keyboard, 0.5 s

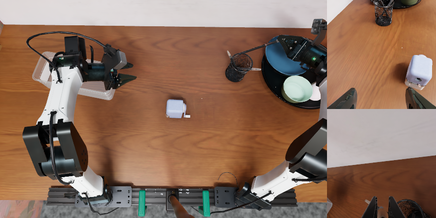R 399 621 462, -55 30 78, 75 59 30, 9. L -103 673 366, 87 43 24, 27 -2 -96, 43. Camera 895, 1 94 33, 100 -1 0

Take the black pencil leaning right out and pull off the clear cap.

R> a124 f31 s35 k14 e4 j19 x9
